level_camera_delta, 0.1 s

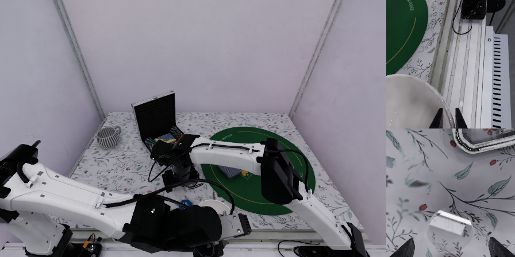R -49 615 394, -8 98 18, 93 1 37, 77. L 79 525 173, 69 71 17, 16 9 -98, 13. Camera 656, 0 64 77, 100 0 0

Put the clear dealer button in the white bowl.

R498516498500501499499 L511478507504496493487
